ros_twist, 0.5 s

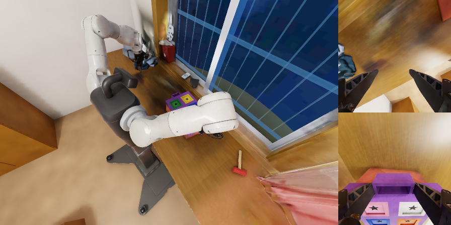R 360 -314 117, 9 28 -96, -96 27 -1, 76. L 401 422 234, 0 1 -100, -70 -71 0, 82. Camera -110 -435 913, 41 40 -82, 70 -71 0

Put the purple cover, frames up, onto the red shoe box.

right_twist: {linear: {x: -0.001, y: 0.002, z: -0.018}, angular: {x: 0.00, y: 0.00, z: 0.00}}
right_gripper: {position: 0.036}
left_twist: {linear: {x: 0.000, y: 0.000, z: 0.000}, angular: {x: 0.00, y: 0.00, z: 0.00}}
left_gripper: {position: 0.082}
